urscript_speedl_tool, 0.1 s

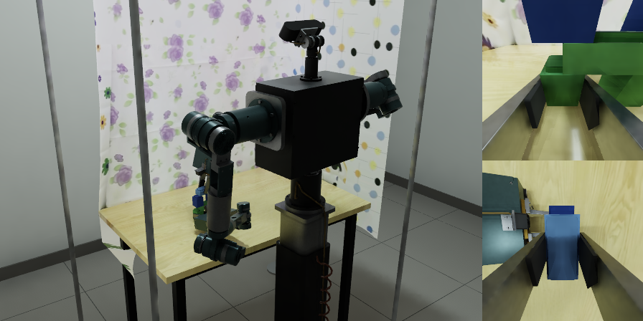R -148 789 1835, -21 96 -16, -64 -1 77, 31. L -165 893 1808, -63 22 74, 76 0 65, 31. Camera 911, 0 34 94, 100 0 0

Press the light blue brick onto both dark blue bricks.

speedl(in_tool([-0.007, 0.000, 0.011, 0.00, 0.00, 0.00]), a=5) # right
rq_move(255) # right
speedl(in_tool([0.000, 0.000, 0.000, 0.00, 0.00, 0.00]), a=5) # left
rq_move(255) # left
